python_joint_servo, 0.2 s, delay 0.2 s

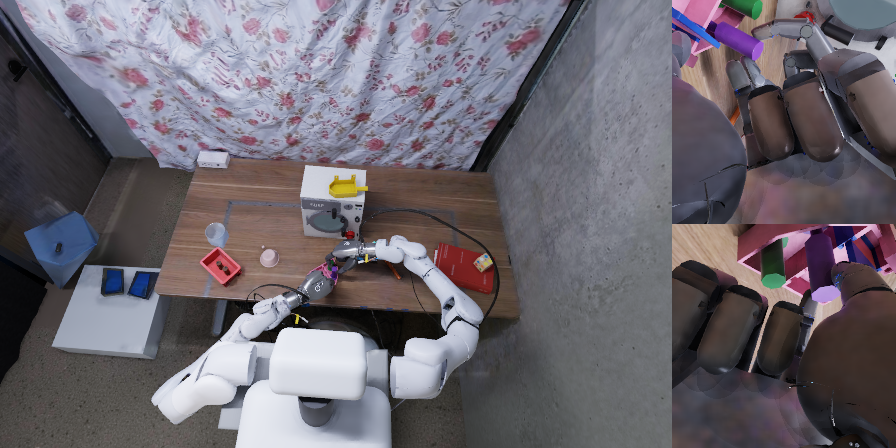R joints -17 -46 -60 -83 -19 39 28, 447 -2 77, -25 22 -94, -69 -73 1, 18, tips -59 -148 230, -60 -176 229, -25 -141 141, -5 -144 132, 11 -151 128. L joints 82 43 17 -133 106 -17 2, 379 37 89, 62 3 -79, 61 -65 46, 30, tips -70 144 216, -71 185 220, -35 149 126, -21 153 116, -2 162 108. Camera -126 -21 1383, 52 2 -86, 7 -100 2
right.servo_j([-0.296, -0.797, -1.041, -1.451, -0.339, 0.683, 0.483])
right.gripper.move(0.018)
right.move_thumb(-0.059, -0.148, 0.230)
right.move_index(-0.060, -0.176, 0.229)
right.move_middle(-0.025, -0.141, 0.141)
right.move_ring(-0.005, -0.144, 0.132)
right.move_little(0.011, -0.151, 0.128)
left.servo_j([1.431, 0.746, 0.302, -2.314, 1.856, -0.294, 0.033])
left.gripper.move(0.030)
left.move_thumb(-0.070, 0.144, 0.216)
left.move_index(-0.071, 0.185, 0.220)
left.move_middle(-0.035, 0.149, 0.126)
left.move_ring(-0.021, 0.153, 0.116)
left.move_little(-0.002, 0.162, 0.108)

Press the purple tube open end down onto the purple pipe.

right.servo_j([-0.298, -0.784, -1.047, -1.426, -0.355, 0.694, 0.467])
right.gripper.move(0.000)
right.move_thumb(-0.060, -0.147, 0.230)
right.move_index(-0.060, -0.177, 0.229)
left.gripper.move(0.033)
left.move_thumb(-0.070, 0.145, 0.216)
left.move_middle(-0.035, 0.149, 0.125)
